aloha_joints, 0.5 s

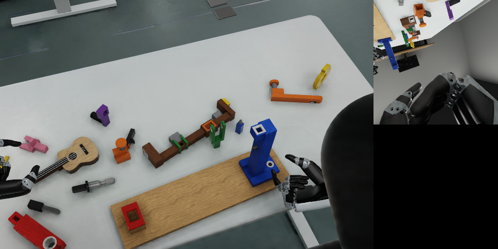R joints 14 -50 36 95 78 -11 -28, 360 -144 84, 95 27 -12, -28 71 -64, 38, tips -46 120 180, -50 179 197, -52 124 145, -72 130 134, -91 136 124. L joints -37 74 -10 -97 30 33 -28, 432 362 215, 50 -85 -15, 84 45 29, 51, tips 51 104 186, 54 188 196, 55 125 144, 76 130 135, 96 133 126. Camera -14 172 858, 56 -15 -82, -26 -97 0
[-0.650, 1.289, -0.176, -1.685, 0.526, 0.568, -0.480, 0.54, 0.051, 0.104, 0.186, 0.054, 0.188, 0.196, 0.055, 0.125, 0.144, 0.076, 0.130, 0.135, 0.096, 0.133, 0.126, 0.252, -0.867, 0.622, 1.652, 1.360, -0.200, -0.482, 0.41, -0.046, 0.120, 0.180, -0.050, 0.179, 0.197, -0.052, 0.124, 0.145, -0.072, 0.130, 0.134, -0.091, 0.136, 0.124]

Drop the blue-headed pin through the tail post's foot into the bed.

[-0.650, 1.289, -0.176, -1.685, 0.527, 0.568, -0.480, 0.60, 0.051, 0.104, 0.186, 0.054, 0.187, 0.196, 0.055, 0.125, 0.144, 0.076, 0.130, 0.135, 0.096, 0.133, 0.126, 0.326, -0.899, 0.590, 1.629, 1.065, -0.097, -0.471, 0.47, -0.046, 0.121, 0.179, -0.051, 0.179, 0.197, -0.052, 0.124, 0.145, -0.072, 0.130, 0.134, -0.091, 0.136, 0.124]
